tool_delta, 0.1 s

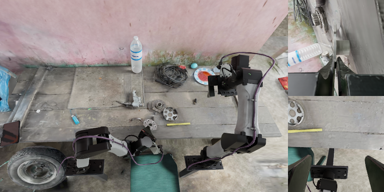R 390 676 452, -3 90 44, 100 1 6, 87. L 41 931 365, 54 44 72, -29 90 -34, 4. Camera 977, 1 84 54, 100 -1 0

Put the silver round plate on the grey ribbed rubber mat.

R500500500 L484445477503496497496
